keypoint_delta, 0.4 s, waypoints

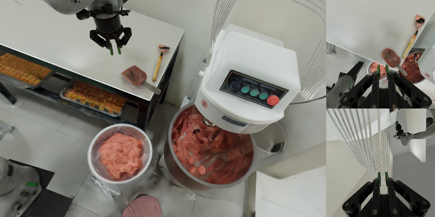R 640 228 414, -82 -7 57, -53 -33 -79, 19. L -106 451 534, 9 98 18, 98 -12 18, 22. Camera 1423, 13 83 54, 99 -16 0

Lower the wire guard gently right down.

R483499515503503504498500497 L582488402526483523534489540
